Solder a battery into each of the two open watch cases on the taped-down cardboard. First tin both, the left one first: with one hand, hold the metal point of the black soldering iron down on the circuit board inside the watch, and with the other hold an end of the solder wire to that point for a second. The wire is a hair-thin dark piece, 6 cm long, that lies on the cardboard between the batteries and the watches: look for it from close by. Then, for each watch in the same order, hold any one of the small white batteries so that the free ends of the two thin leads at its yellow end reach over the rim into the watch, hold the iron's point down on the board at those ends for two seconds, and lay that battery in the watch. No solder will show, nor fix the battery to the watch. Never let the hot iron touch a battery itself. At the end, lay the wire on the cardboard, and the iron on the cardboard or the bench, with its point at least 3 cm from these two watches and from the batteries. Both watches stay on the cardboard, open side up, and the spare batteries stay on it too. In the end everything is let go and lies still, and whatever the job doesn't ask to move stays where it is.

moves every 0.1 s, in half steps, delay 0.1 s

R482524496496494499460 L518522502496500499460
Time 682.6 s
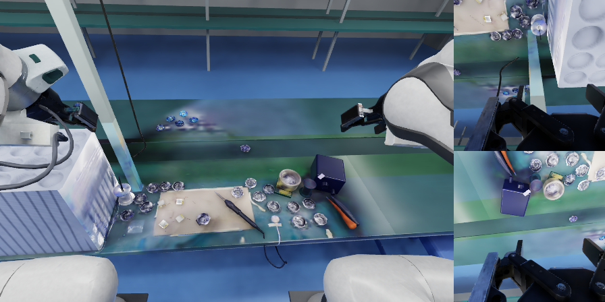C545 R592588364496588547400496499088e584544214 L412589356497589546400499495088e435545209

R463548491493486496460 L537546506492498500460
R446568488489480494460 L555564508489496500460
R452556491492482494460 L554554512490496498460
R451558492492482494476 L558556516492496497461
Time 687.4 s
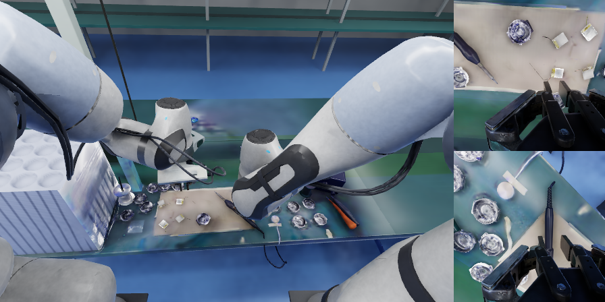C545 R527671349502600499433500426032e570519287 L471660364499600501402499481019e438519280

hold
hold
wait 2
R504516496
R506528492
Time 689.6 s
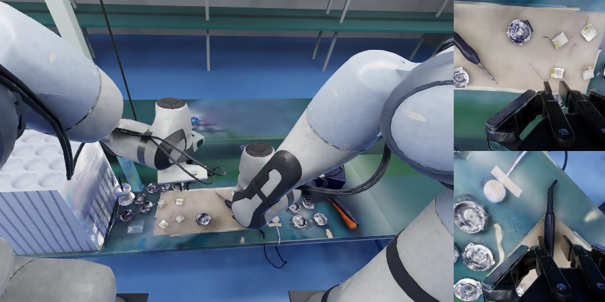C545 R527681347501600498434499425032e565523297 L471660364499600501402499481019e438519280

R513500499
R510498499
R507498499
R504496499
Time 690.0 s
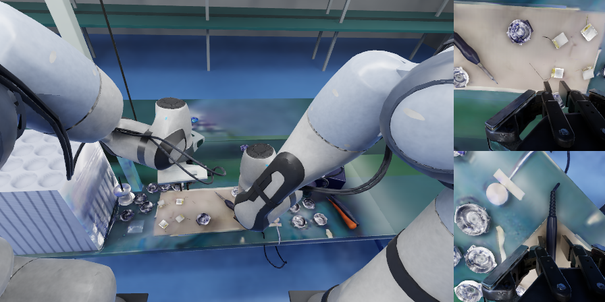C545 R528682347502600498433500425032e565523297 L471660364499600501402499481019e438519280

R503496500
R500496500
R500496500
R500496500
R500496500
R500496500
R500496500
R500496500
R500496500
R500496500
hold
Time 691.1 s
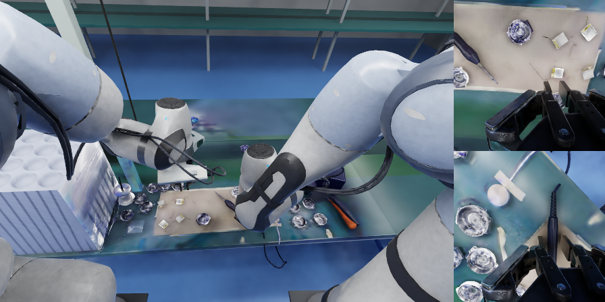C545 R528682347502600498433500426032e565523297 L471660364499600501402499481019e438519280

hold
hold
hold
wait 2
R499500499500500500469
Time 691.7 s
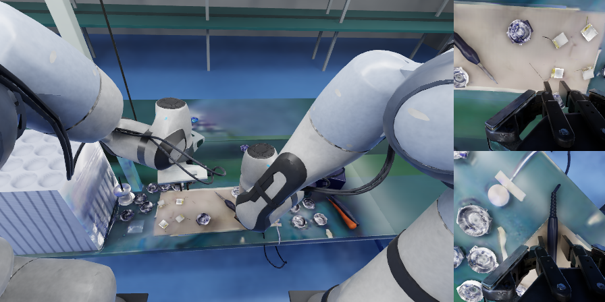C545 R528681347502600499433500426032e565522297 L471660364499600500402499481019e438519280

R500500497500500500469
R499500499500500500470
R499500499500500500485
R499500499500500500485
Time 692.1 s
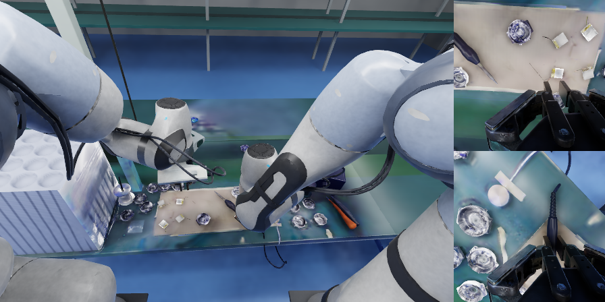C545 R528681347502600499433500426016e565522296 L471660364499600500402499481019e438519280

R499500499500500500485
R499484499
R499468499
R500454497496502501490
R501444496494502503490
R499448487483500508490
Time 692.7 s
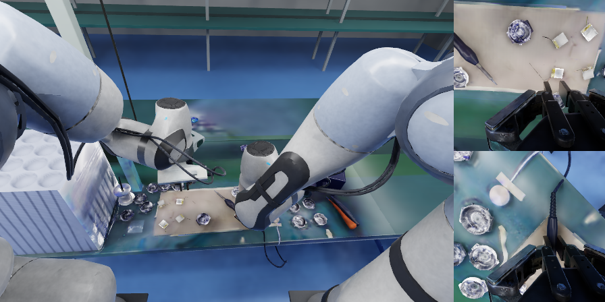C545 R528678347502600498433500426016e567521293 L471660364499600500402499481019e438519280

R496454479473498512490
R490464470460498517490
R485470470453498521490
R480474474449498522490
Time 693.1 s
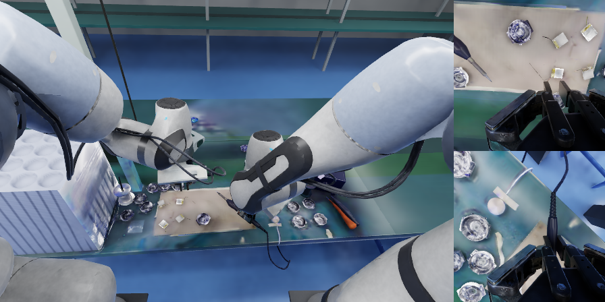C545 R530672342499599485432488427016e571519287 L471660364499600500402499481019e438519280

R478478477447498524490
R475480477446498525490
R472486477445500526490
R470492479442500526490
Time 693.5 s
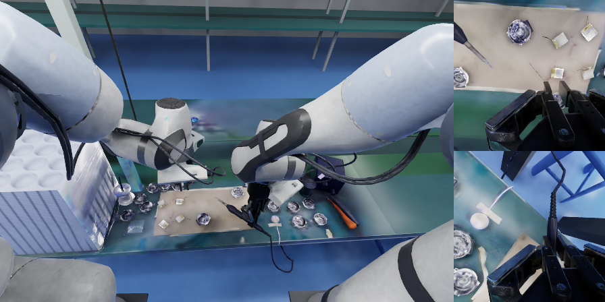C545 R530667335491592461435465433016e572520288 L471660364499600500402499481019e438519280

R469496480442500526490
R468498484442500526490
R465498484442502526490
R466504497457502522490
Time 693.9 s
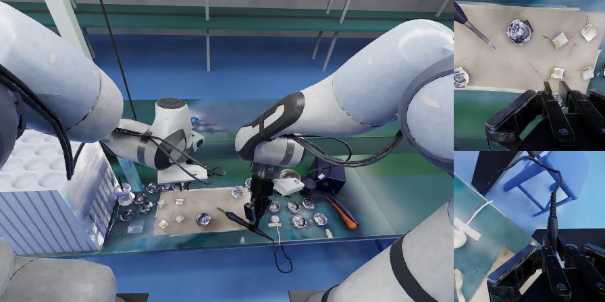C545 R529663329484577438439443445016e570522296 L471660364499600500402499481019e438519280

R466504497460504522490
R468502495463504522490
R468496493463504522490
R470500501472504520490
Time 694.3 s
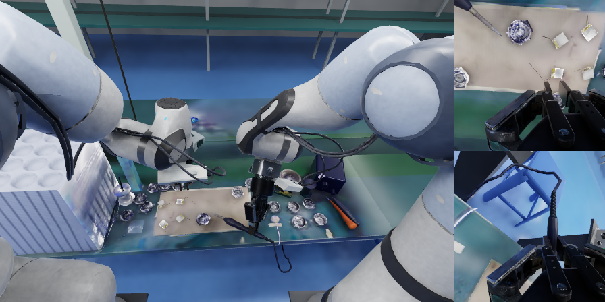C545 R529662326481563425443430456016e568525306 L471660364499600500402499481019e438519280

R470500504473506518490
R470500501473506518490
R469496497469506520490
R469498497467506521490
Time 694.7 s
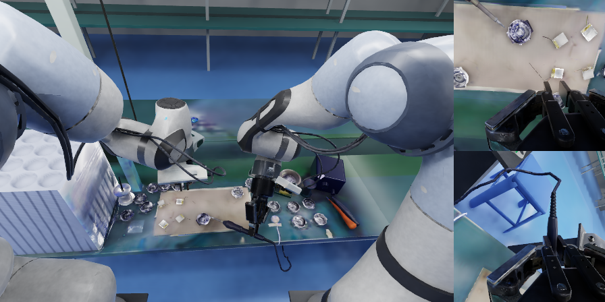C545 R528661323479554418446424464016e567528311 L471660364499600500402499481019e438519280

R469500503473506518490
R470506507480508514490
R470506510487508513490
R470504510490508513490
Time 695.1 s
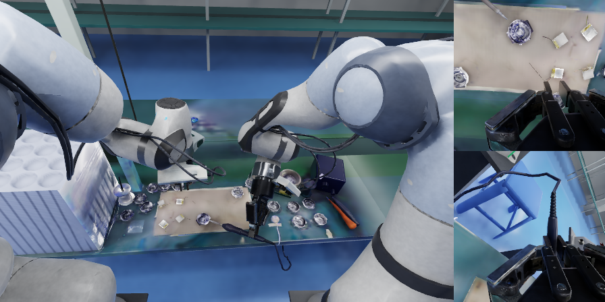C545 R528660322477545414448420471016e566531316 L471660364499600500402499481019e438519280

R470500510491506511490
R472500511491506511490
R477504511491506508490
R484506507494504506490
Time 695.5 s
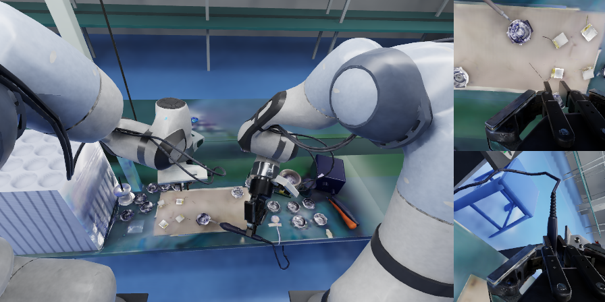C545 R526660323475543413450417474016e565532317 L471660364499600500402499481019e438519280

R493508504
R497504500
hold
R500496497
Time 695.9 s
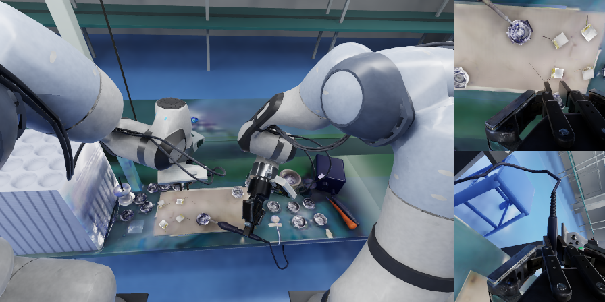C545 R525661324472540412452415477016e564534320 L471660364499600500402499481019e438519280

R500494497
R500494497
R500496497
R501496499
R501494499
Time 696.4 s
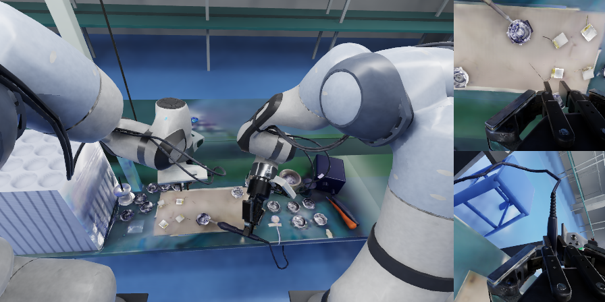C545 R524661323473539412452415477016e564534320 L471660364499600500402499481019e438519280

R501496499
R501496499
R503498497
R503500494
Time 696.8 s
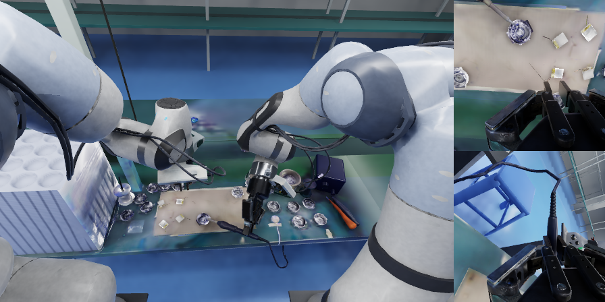C545 R524661324473540413452416476016e564534320 L471660364499600500402499481019e438519280

R504500493
R503502494
R501502496
hold
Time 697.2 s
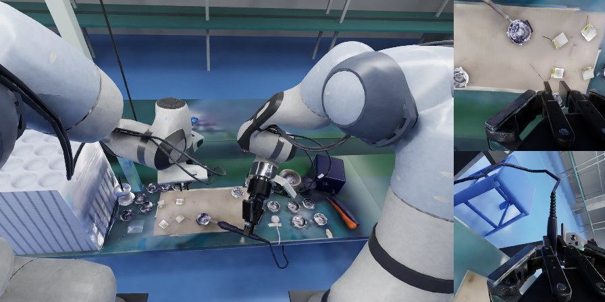C545 R524660323473540413452416476016e564534320 L471660364499600500402499481019e438519280

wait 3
L501496501e500500497
L504486507503496497500e503498489
L511472514504492496500e506498477
L517452523509486492500e513498462
L525432531511480489500e523498441
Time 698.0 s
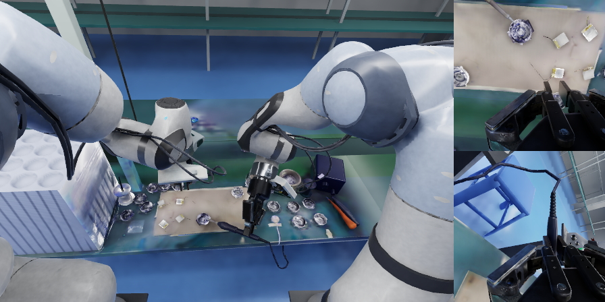C545 R524661323473540413452416476016e564533319 L471659365500600501402500480019e439519280

L525416534514478489500e536500423
L522408534517476492500e552504410
L520412528516476493500e567510403
L517422526514474497500e587520403
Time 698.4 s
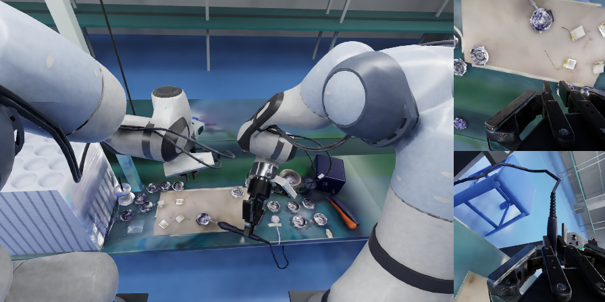C545 R524661323473540413451416476016e564533319 L477650370506600507406508468019e443519274

L514442520511472500500e607530412
L511466517508472503500e622542425
L506494514506472506500e635554440
L498524513503472509500e645566459
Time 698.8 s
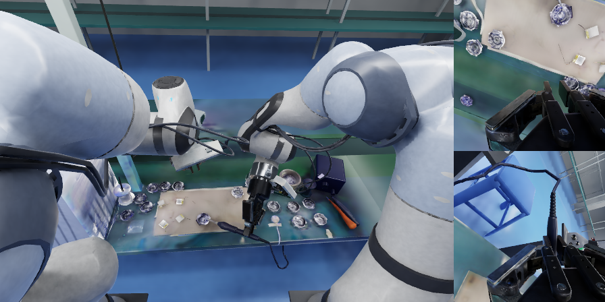C545 R524661323473540413451416476016e564533319 L481644373508599513411513455019e455522265

L490552510498470510500e650578479
L480580505494470511500e650588499
L472600503491472511500e644594515
L465614498489472511500e634598531
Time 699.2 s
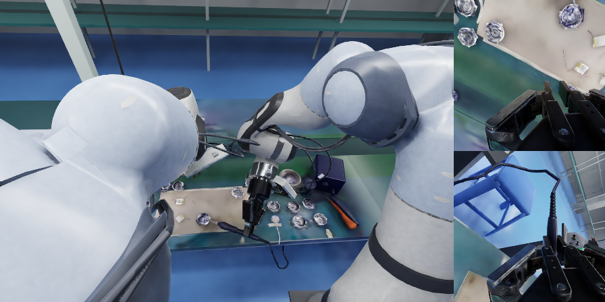C545 R524661323473540413451416476016e564533319 L481653373505599512419511442019e472530264

L460618494487474510500e620600539
L460616494486476508500e606596545
L465604495487480507500e587588543
L472584497490484504500e570576537
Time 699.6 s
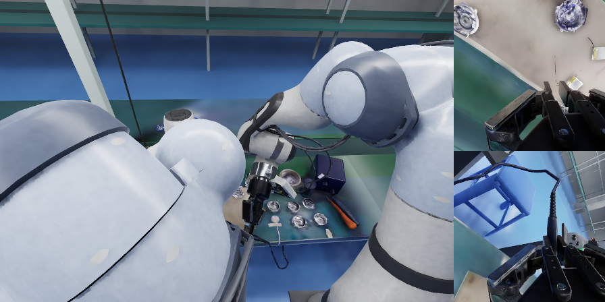C545 R524661323473540413451416476016e564533319 L475671369501600504428503430019e486540269

L483558503494490503500e551560526
L493530510497494503500e535542513
L503512514
L507504516
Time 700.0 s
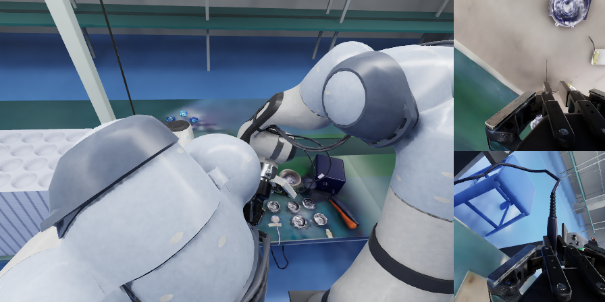C545 R524661323473540413451416476016e564533319 L471680368498600499432498426019e492546274

L508502514
L507502513
L504504513
L501504510
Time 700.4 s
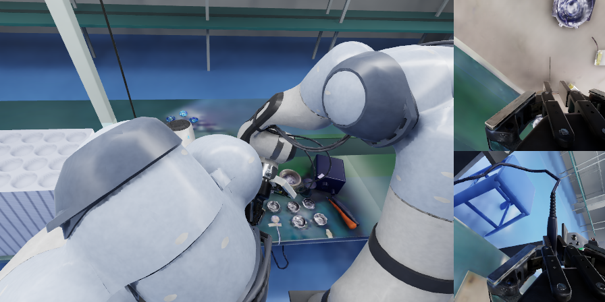C545 R524661323473540413451416476016e564533319 L472680368499600499433499426019e493547274

L499504507
hold
hold
hold
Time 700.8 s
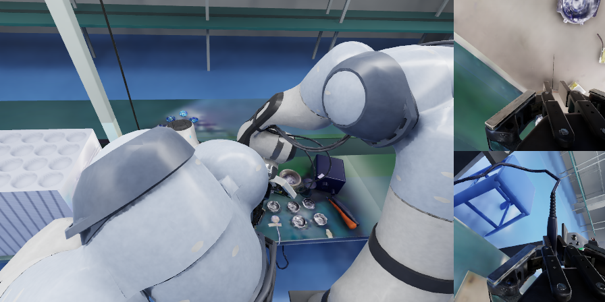C545 R524661323473540413451416476016e564533319 L472680370498600500433498426019e495550274

L503498497
L503496497
L503496497
L503496497
L503496497
L503496497
L503496497
L503496497
L503498497
L503498497
L503498497
L503498497
L501498496
L500498497
hold
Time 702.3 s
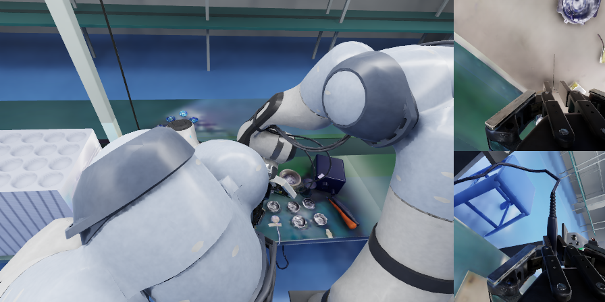C545 R524661323473540413451416476016e564533319 L473680370498600500433499426019e495550274

L497500497
L496500496
L494502497
L494500497
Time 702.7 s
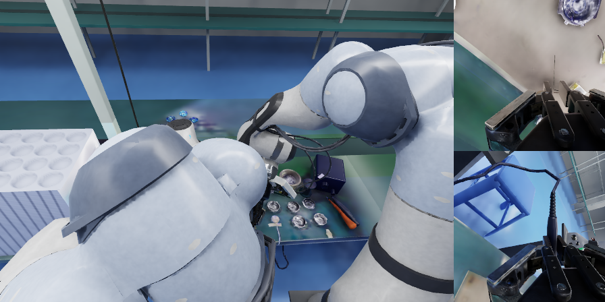C545 R524661323473540413451416476016e564533319 L473680370499600500433499426019e494549274

hold
hold
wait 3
L504502499500500500495
L506506497500500500495
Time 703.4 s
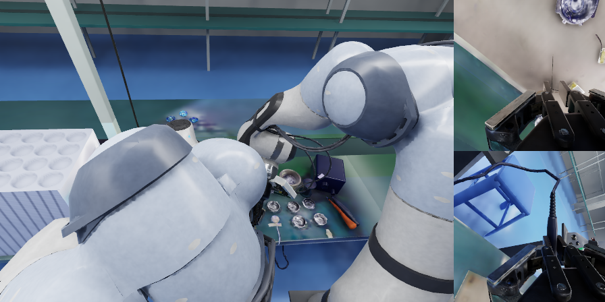C545 R524661323473540413451416476016e564533319 L472680369499600500433499426019e494549274

L507508496500500500495
L507510496
L507512496
L506514497
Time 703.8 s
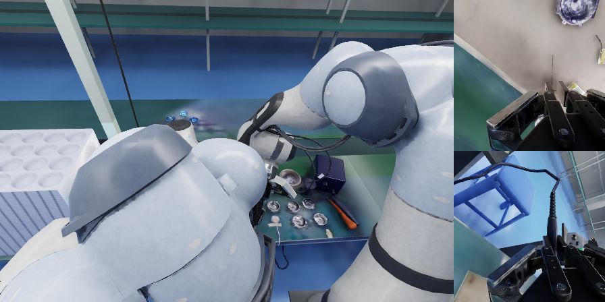C545 R524661323473540413451416476016e564533319 L473680369499600499433499426014e494549274

L504514499
L503514500
L503514503
L503514503
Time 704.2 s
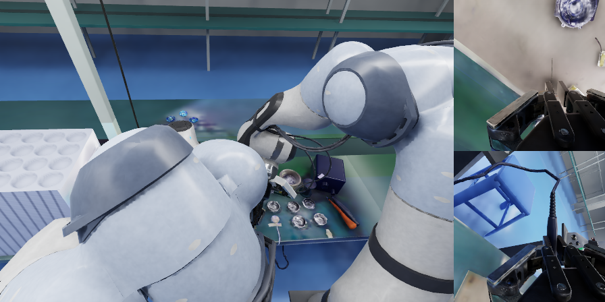C545 R524661323473540413451416476016e564533319 L473681368499600499432498426014e494549274

L501516504
L501516504
L500518506
L500518506
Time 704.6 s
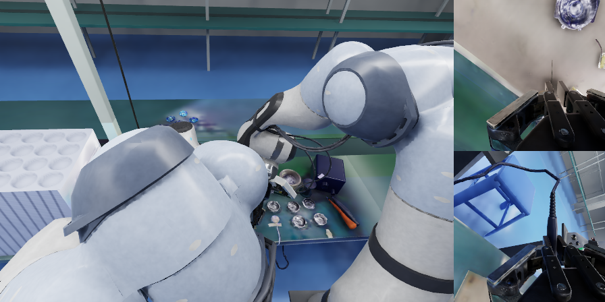C545 R524661323473540413451416476016e564533319 L473682368499600499432498426014e495549274

L499518507
L499520507
L500500500500500500500
hold
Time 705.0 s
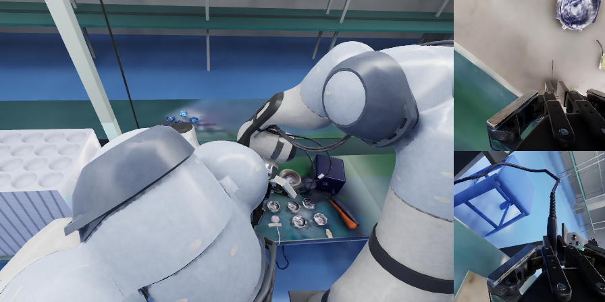C545 R524661323473540413451416476016e564533319 L474682368499600499432499426014e495549274

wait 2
L500504500500500500485
L500506500503498500485
L500506500503498500486
L500506500
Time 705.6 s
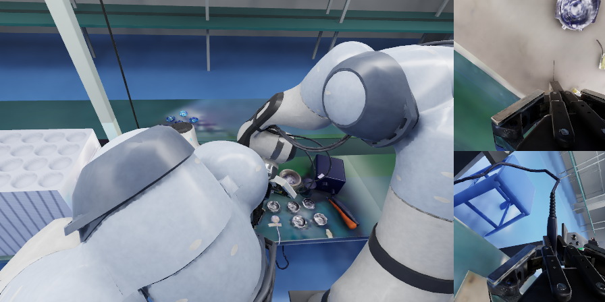C545 R524661323473540413451416476016e564533319 L473682368499600499432499426001e495549274

L503506500
L503506500
L503492500
L503476500
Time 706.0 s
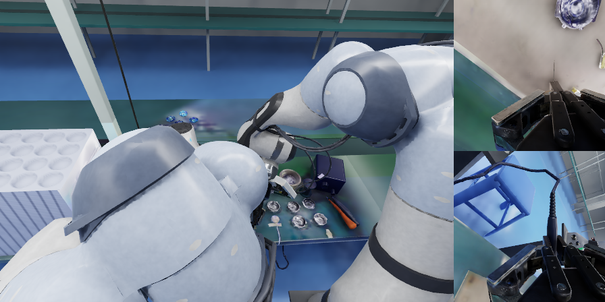C545 R524661323473540413451416476016e564533319 L473682368499600500433499426001e494549274

L503462500
L501450499
L500460494
L499474490494498500499
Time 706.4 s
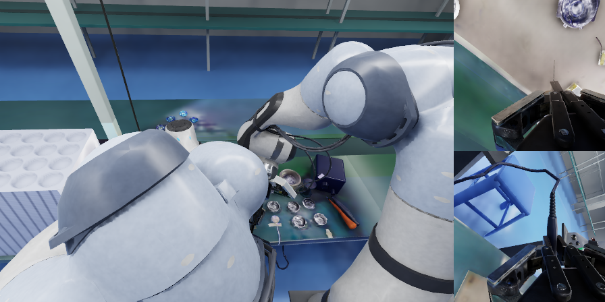C545 R524661323473540413451416476016e564533319 L474678369499600503432502427001e494548271

L497488489493498501499
L496494490493496504499
L496494493493496504499
L496494496494496503499
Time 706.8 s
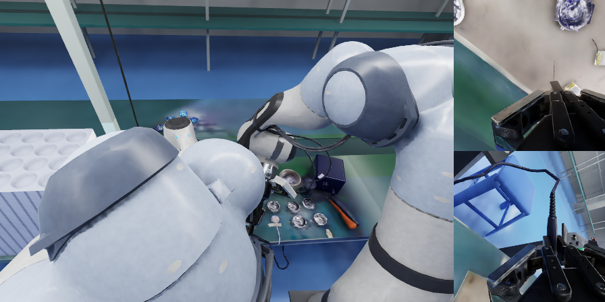C545 R524661323473540413451416476016e564533319 L474676369500600502432502427001e492547270

L499494499
L501494501
L504496501
L506496503
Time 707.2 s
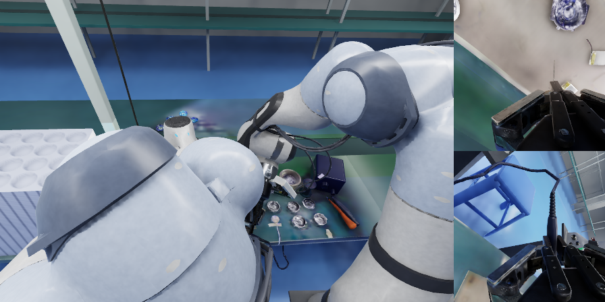C545 R524661323473540413451416476016e564533319 L473676368499600500433499426001e492546270

L506498503
L503500503
hold
hold
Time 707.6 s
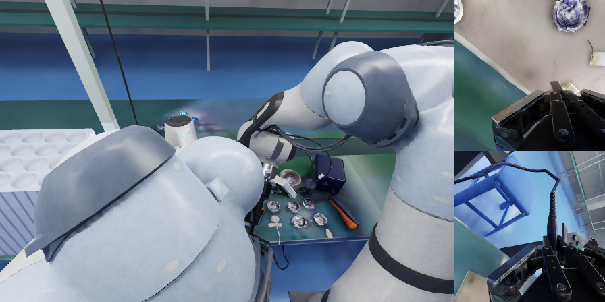C545 R524661323473540413451416476016e564533319 L474675368499600500433499426001e492546270

hold
L506498497506516500499
L513496493510532499499
L517494492516546499499
L518492487520552497499
L516494482520554495499
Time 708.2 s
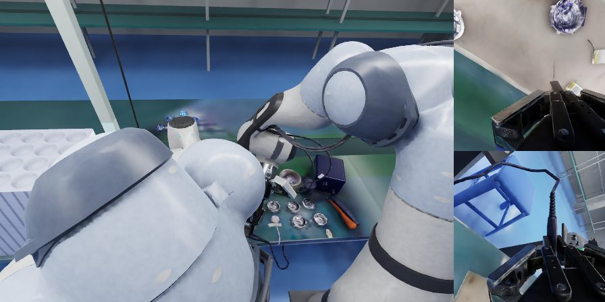C545 R524661323473540413451416476016e564533319 L476674368499600504423501436001e491545268

L514494480521554493499
R499500501 L511494480521554493499
R496498504 L511494480521554493499
R493498504 L511492480521554493499
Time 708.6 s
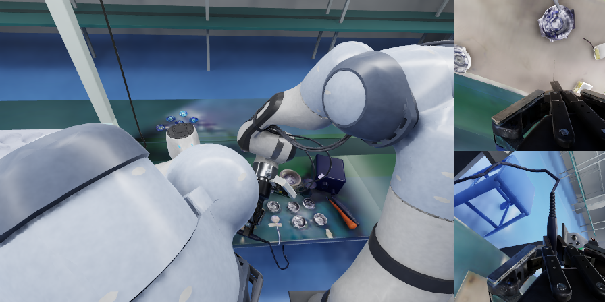C545 R524661323473540413451416476016e564533319 L480673366503599513409508460001e487541264

R490498507 L513492482521554493499
R489498508 L513492482521552493499
R489498508 L511492483520552495499
R487498507499502499490 L510492482520552495499
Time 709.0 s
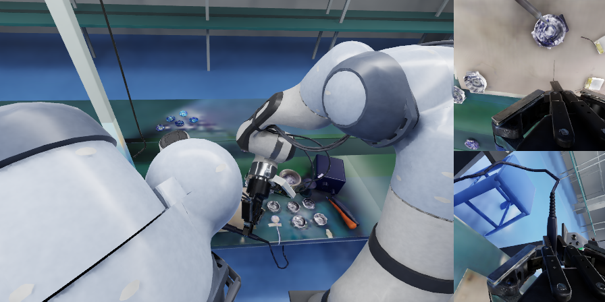C545 R524661323473541413452416476016e564533319 L483672364510597520402513487001e481536263

R486500508 L510492482521552496499
R486500508497502497490 L510492482521552496499
R486500508 L510492482523552497499
R486500508494502497490 L510492482521552499499
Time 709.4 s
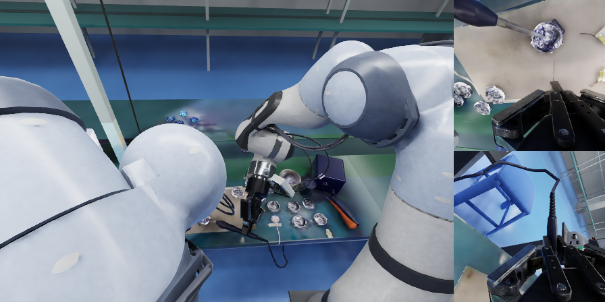C545 R523660324473541413451416475016e564533319 L487671362520595525402516515001e476532264

R486502506494502497490 L509492483521552499499
R486502506493500496490 L507494485521550499499
R487504504493500496490 L509496483521548499499
R487504504492500494490 L506502483518540499499
